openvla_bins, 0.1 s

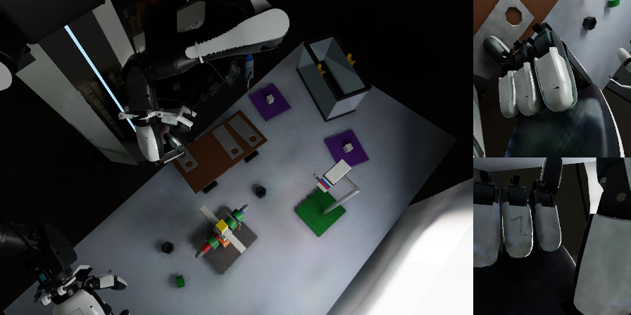R -269 337 709, 75 5 66, -24 -90 35, 43, tips 39 102 69, 40 34 75, 23 74 8, 39 72 -5, 53 72 -17. L -146 -48 818, 22 -8 97, -26 95 14, 42, tips 29 -106 73, 31 -38 76, 19 -74 9, 32 -73 -5, 47 -73 -20. Camera 857, 0 -36 -93

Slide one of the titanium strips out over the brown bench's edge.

128 128 128 128 128 128 128 128 128 128 128 128 128 128 128 128 128 128 128 128 128 128 130 129 120 130 133 129 84 128 128 128 128 128 128 128 128 128 128 128 128 128 128 128
